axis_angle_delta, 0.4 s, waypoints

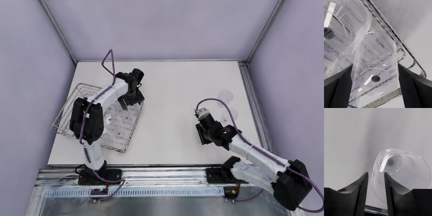R 178 -205 71, 51 12 -85, 34 -94 7, 28. L 350 165 98, 27 19 -94, 53 -85 -2, 68. Camera -177 5 960, 51 0 -86, -1 -100 -1

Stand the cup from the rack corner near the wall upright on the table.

right position: 1.0 0.6 6.7; rotation: 0.59 -0.81 0.00 20.6; gripper: 3.0
left position: 0.1 0.1 0.8; rotation: -0.16 -0.98 0.08 1.3; gripper: 2.7
